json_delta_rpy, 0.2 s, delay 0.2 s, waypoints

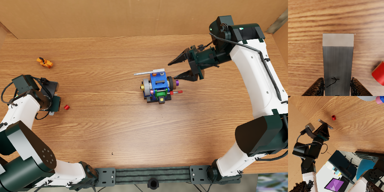R 352 -78 286, -3 83 -56, -66 -43 -61, 45. L 317 452 65, 29 21 -93, -7 -97 -24, 22. Camera 62 39 785, 37 -2 -93, -3 -100 1

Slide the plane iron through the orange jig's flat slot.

{"right": {"position": {"x": -25.8, "y": 8.1, "z": 18.3}, "rotation": {"roll": 3.6, "pitch": -7.7, "yaw": 5.4}, "grip": 0.51}, "left": {"position": {"x": 27.3, "y": -30.5, "z": 27.4}, "rotation": {"roll": 4.3, "pitch": -5.4, "yaw": -7.5}, "grip": 0.00}}
